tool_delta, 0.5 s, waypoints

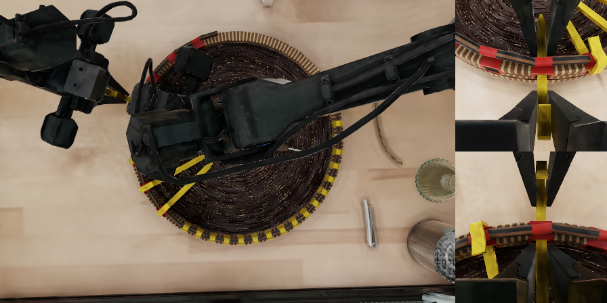R -106 659 63, -58 79 21, 34 -1 94, 7. L -155 653 81, 60 77 -21, -34 0 -94, 7. Camera 701, 1 100 0, 100 -1 0

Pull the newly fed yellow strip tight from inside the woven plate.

R497500498500501500493 L508500491500501499519
